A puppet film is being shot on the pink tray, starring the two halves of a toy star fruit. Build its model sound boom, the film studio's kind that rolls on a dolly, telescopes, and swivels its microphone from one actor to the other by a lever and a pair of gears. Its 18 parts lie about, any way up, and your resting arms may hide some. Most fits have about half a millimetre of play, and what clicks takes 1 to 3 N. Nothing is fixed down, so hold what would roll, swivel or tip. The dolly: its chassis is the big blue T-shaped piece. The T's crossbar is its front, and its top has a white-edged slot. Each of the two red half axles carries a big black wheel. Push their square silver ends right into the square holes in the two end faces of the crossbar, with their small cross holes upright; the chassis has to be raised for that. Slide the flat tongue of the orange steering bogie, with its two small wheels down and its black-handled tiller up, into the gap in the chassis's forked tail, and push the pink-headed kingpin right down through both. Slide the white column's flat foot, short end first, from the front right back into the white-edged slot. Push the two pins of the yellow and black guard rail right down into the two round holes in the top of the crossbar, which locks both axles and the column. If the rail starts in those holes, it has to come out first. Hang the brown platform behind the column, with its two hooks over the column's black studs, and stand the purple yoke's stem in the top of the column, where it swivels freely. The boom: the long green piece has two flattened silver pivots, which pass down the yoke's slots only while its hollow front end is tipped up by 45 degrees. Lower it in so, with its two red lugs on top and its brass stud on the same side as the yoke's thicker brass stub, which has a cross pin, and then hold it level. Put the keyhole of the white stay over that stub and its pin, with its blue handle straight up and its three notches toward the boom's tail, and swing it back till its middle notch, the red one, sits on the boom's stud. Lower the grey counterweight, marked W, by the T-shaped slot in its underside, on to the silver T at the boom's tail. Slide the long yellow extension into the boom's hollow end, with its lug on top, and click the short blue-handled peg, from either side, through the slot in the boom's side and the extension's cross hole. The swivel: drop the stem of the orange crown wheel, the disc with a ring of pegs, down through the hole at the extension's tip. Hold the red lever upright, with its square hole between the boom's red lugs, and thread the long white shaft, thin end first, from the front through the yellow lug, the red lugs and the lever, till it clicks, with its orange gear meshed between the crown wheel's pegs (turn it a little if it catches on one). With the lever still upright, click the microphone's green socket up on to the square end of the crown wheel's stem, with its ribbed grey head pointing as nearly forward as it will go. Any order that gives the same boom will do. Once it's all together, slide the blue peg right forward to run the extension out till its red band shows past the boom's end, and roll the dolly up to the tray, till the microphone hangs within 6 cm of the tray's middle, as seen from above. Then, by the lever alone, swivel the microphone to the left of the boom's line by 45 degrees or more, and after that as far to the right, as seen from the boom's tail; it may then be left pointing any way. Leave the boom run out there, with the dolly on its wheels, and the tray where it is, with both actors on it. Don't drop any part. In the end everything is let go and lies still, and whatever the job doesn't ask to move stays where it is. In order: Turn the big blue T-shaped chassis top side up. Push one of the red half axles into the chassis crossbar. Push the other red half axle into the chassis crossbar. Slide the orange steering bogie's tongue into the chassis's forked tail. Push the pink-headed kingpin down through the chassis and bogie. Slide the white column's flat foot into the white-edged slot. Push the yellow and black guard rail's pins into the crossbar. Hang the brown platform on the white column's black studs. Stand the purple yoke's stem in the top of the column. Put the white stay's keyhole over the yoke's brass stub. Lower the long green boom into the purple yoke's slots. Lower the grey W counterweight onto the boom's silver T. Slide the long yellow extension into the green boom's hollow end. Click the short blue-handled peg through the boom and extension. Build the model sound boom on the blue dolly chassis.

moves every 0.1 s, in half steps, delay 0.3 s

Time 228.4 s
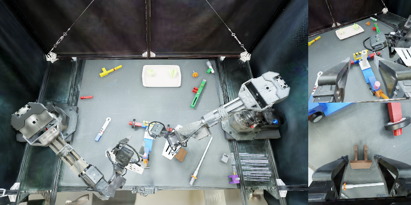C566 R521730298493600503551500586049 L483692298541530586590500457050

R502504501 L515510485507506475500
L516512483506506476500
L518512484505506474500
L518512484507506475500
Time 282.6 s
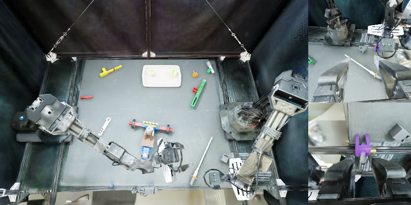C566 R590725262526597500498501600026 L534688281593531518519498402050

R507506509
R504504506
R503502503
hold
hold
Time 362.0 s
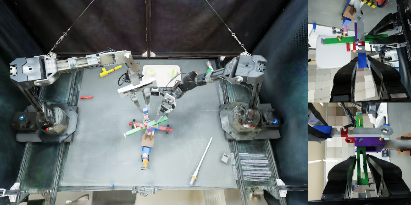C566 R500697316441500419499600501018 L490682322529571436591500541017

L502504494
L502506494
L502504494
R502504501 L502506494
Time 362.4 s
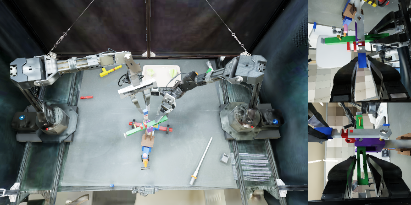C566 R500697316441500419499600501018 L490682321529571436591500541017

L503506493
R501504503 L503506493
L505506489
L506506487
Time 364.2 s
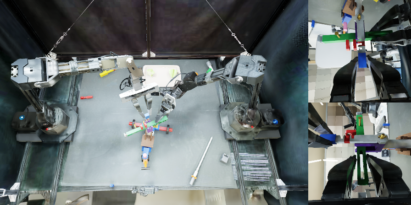C566 R500697316441500419499600501018 L492682317528571435591500540017

L498504504
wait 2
L493502501503500493490
L485504500505498483490
L472506494510498472490
R501502503 L467508490515498465490
L464510489519498460490
L462514488520498459490
L464516487520498459490
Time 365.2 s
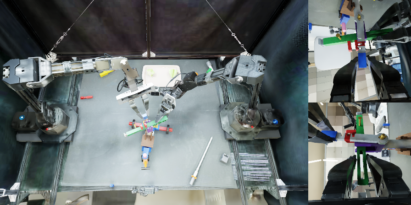C566 R500697316441500419499600501018 L490682316536569438591489541017

L467518490518498462490
L476514494514498473490
L480512496510498478490
L481514494511500479490
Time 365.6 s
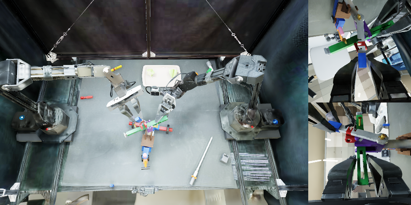C566 R500697316441500419499600501018 L483684314553565445585463538017

L482514497511498481490
L485514495510498482490
L487510499507500488490
L489510500507500488490
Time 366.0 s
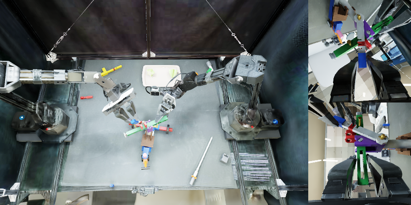C566 R500697316441500419499600501018 L480686312562560449578449535017

L486514496508500486490
L486512496508500486490
L491510501506498492490
L493508501
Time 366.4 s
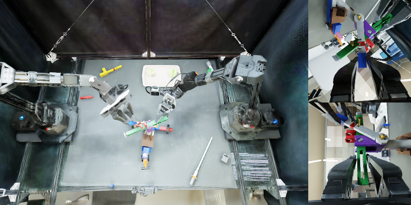C566 R500697316441500419499600501018 L478687311567556451574441533017

L494508499
L495506502
L496506500
L495506502
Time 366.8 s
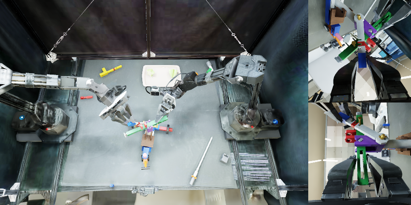C566 R500697316441500419499600501018 L478688311570554453571437533017

L496506500
R502504501 L496506500
L498504499
L498504499
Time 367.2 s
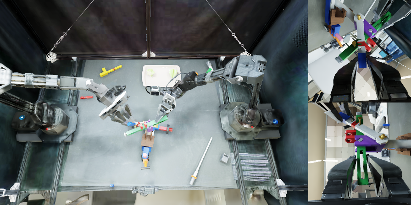C566 R500697316441500419499600501018 L477688311570554453570436532017

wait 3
L496506498502502494490
L491510496505502489490
L489510495504500486490
L491510496504498486490
L492512494504498486490
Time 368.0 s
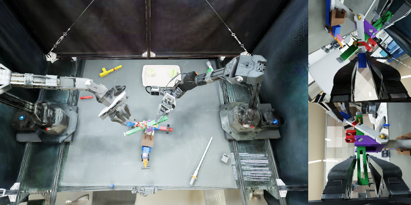C566 R500697317441500419499600501018 L477689311571553454569434530017

L492512494505498485490
L492514494505498485490
L492512494505498485490
L495508496501498492490
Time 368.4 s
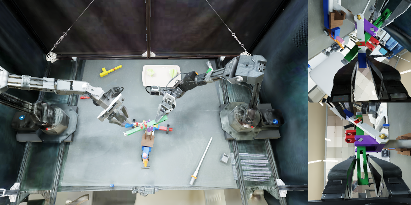C566 R500697317441500419499600501018 L475690310575549455563428527017

L499504497
L498504499
L496504498
hold
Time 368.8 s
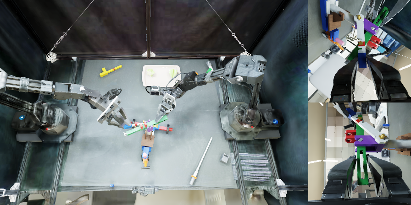C566 R500697317441500419499600501018 L474692310580543458556421526017

L499504497
L499504497
L499504497
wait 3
R501504498 L498504499
hold
L500502500500502500520
L500502500500500500520
L500502500499500502516
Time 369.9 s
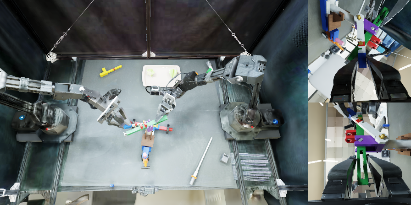C566 R500697317441500419499600501018 L474692310580543458556421526017

L504496502
L503494503
L505494504
L504494502
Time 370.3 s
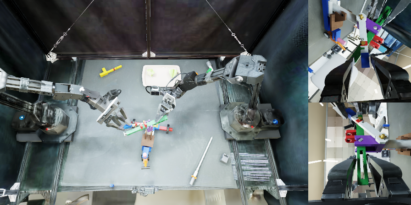C566 R500697317441500419499600501018 L473693309579544457557421524035

L486484513
L466474524
L455474524
L453484519
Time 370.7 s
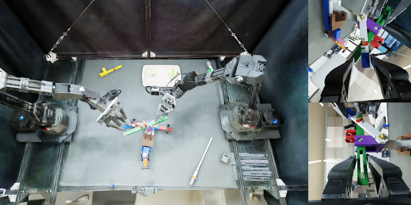C566 R500697317441500419499600501018 L472693309579544457557422525035

L452498501511500500500
L451506492521500502500
L449518476533500505500
R503502497 L445524461541502507500
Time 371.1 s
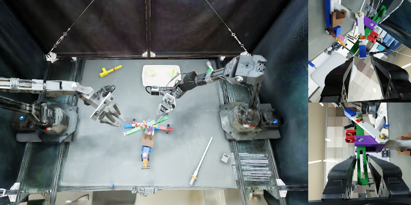C566 R500697317441500419499600501018 L466689312579543457557421525035

L451532457543504507500
L468524469536504502500
L477524477532504501500
L483520484531504498500
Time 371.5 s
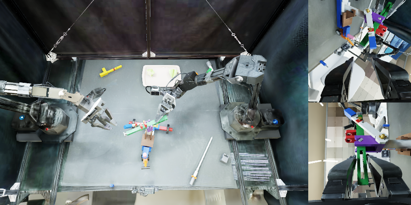C566 R500697317441500419499600501018 L457691307577553465560422514035

L482524475533508499500
L487520475531506498500
R503504499 L484528467537508501500
L490520474531508498500
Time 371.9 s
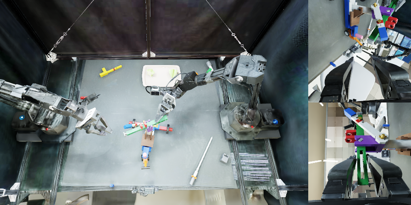C566 R500697317441500419499600501018 L454694303576560473563422504035

L492524464540508498500
L493526456544504499500
L491534440551508503500
L492536438551508503500
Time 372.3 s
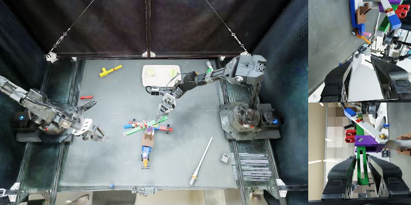C566 R500697317441500419499600501018 L450699297573566482565425491035

L497534442549506502500
L498536440547504503500
L498536438546504505500
L498538438546502505500
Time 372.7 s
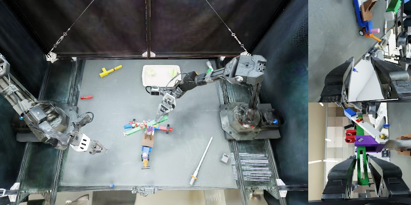C566 R500697317441500419499600501018 L447706287570571499568433470035

L498538438546502505500
L496540439546504505500
L496538439545504506500
L496536439545502506500
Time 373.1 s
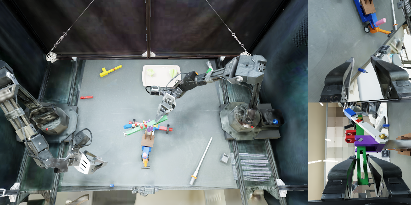C566 R500697317441500419499600501018 L447713277567572519570447452035

L496536437543502506500
L494536439543502506500
L494536439543502506500
L498518460528500501500
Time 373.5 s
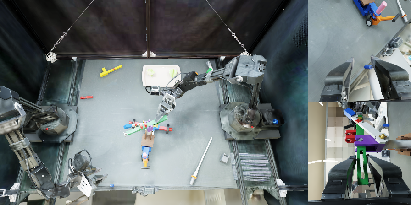C566 R500697317441500419499600501018 L446721267564567537572466439035

L500502480512500498500
L502492494
L503490497
L503488497
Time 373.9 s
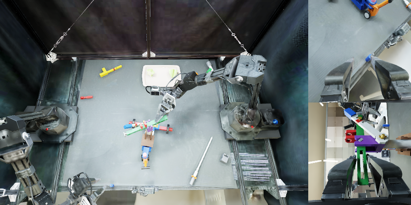C566 R500697317441500419499600501018 L445728258562560551572483433035

R501504498 L503488497
L505490498
L503492499
L503494499
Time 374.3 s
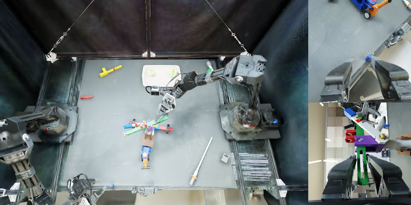C566 R500697317441500419499600501018 L445728258562559552572483433035

L500494500
L500494500
L500496500
hold
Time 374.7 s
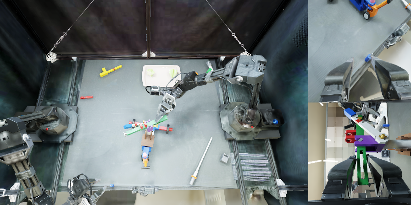C566 R500697317441500419499600501018 L445728258562559552572483433035

hold
hold
hold
hold
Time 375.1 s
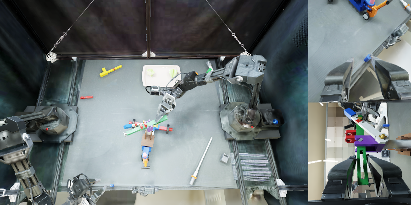C566 R500697317441500419499600501018 L445727258562559551572482433035

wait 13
R503504499
hold
L497504497503512499500
L493510495505522498500
L492512492508534497500
L492512492510540498500
L494512493512544497500
L494512493512544497500
L494514493512544497500
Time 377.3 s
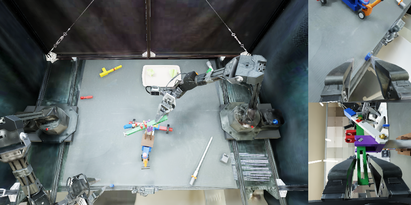C566 R500697317441500419499600501018 L444729257570557544562484423035

L494512493512544497500
L494512493512544497500
L494514493512544498500
L494516493512544498500
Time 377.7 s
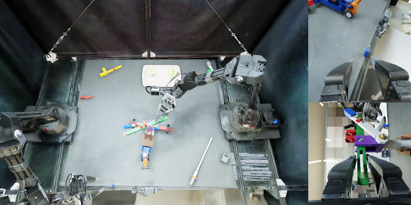C566 R500697317441500419499600501018 L443731256580553528539489409035

L494516493510544498500
L498518495508532497500
L502520496505520498500
L504518500504510500500
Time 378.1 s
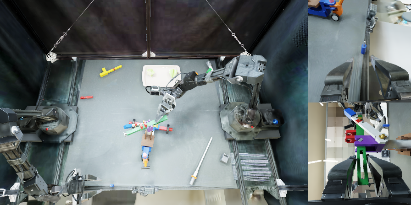C566 R500697317441500419499600501018 L443732256586550512517495402035

L503516503
L504516506
L503514508
L502516510
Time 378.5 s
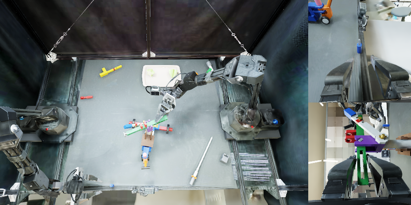C566 R500697317441500419499600501018 L442733254587549500501498400035

L502514510
L502514510
L502512510
L502508505
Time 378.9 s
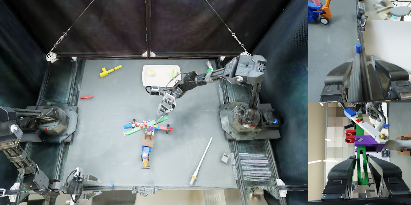C566 R500697317441500419499600501018 L442734254587549499500498400035

L500504504
hold
hold
hold
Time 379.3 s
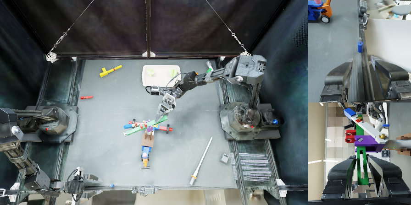C566 R500697317441500419499600501018 L443735255587549500500499400035

hold
L514512502498504499500
L530520502498506499500
L528518506
L526516505
L522514499
R501504498 L522514499
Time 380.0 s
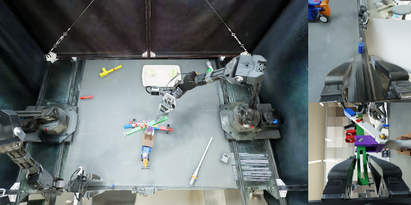C566 R500697317441500419499600501018 L445737255587549498499498400035

L518508495
L517506492
R503504499 L516502489
L517504490
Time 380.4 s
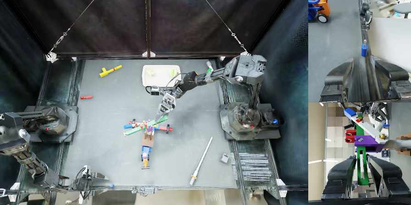C566 R500697317441500419499600501018 L449740257587550499499500400035

L518504493
R501504498 L519504491
R503504499 L515504491
L508502492
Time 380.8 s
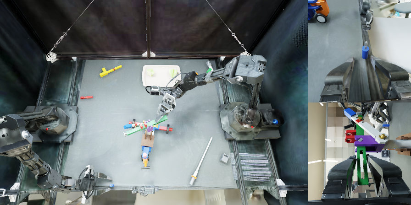C566 R500697317441500419499600501018 L451742257587550498499500400035

L504500495
L503502497
L503502497
L503502497
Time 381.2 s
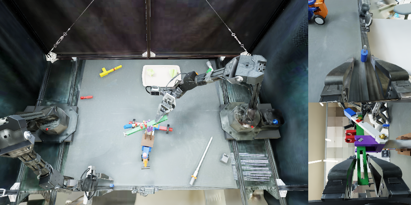C566 R500697317441500419499600501018 L453742256587549498498499400035

hold
hold
hold
hold
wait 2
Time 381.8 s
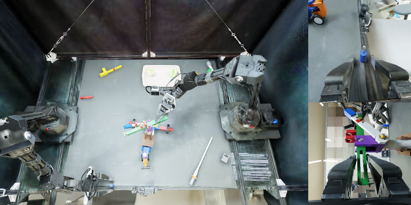C566 R500697317441500419499600501018 L453742256587549498498498400035

L500500500500502500466
L500500500500502500466
L498500504502500501479
L499502508502498501490
L499502506502498501490
L498502506499500502490
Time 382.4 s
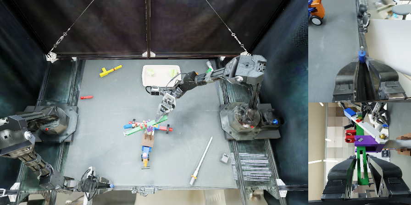C566 R500697317441500419499600501018 L453742255587549496497498400012

L498488504
L501476503
L500464500
L500456496
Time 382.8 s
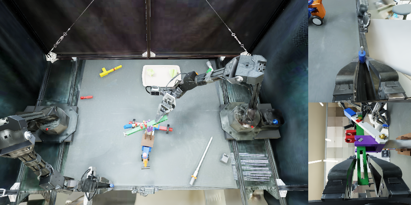C566 R500697317441500419499600501018 L453742255587549497497498400012

L499460491
L499474491
L501480494
L501482492
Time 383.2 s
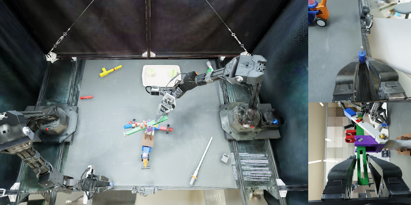C566 R500697317441500419499600501018 L453740257586551498498500400012

L499482491
L500482489
L501486494
L501490494
